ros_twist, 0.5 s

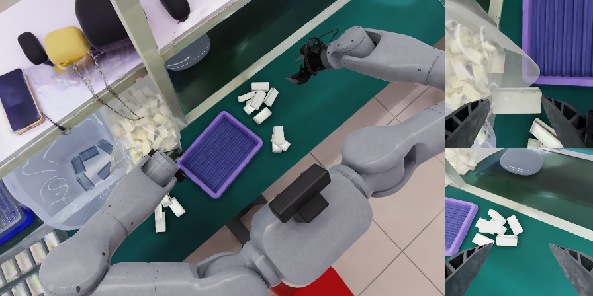R 347 -393 191, 49 22 -84, 39 -92 -1, 82. L 375 153 104, 25 -13 -96, -95 -19 -23, 68. Camera 120 124 1089, 18 -15 -97, -64 -77 0

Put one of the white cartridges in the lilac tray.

right_twist: {linear: {x: 0.000, y: 0.000, z: 0.000}, angular: {x: 0.00, y: 0.00, z: 0.00}}
right_gripper: {position: 0.082}
left_twist: {linear: {x: -0.044, y: -0.085, z: -0.038}, angular: {x: 0.24, y: 0.07, z: 0.07}}
left_gripper: {position: 0.058}
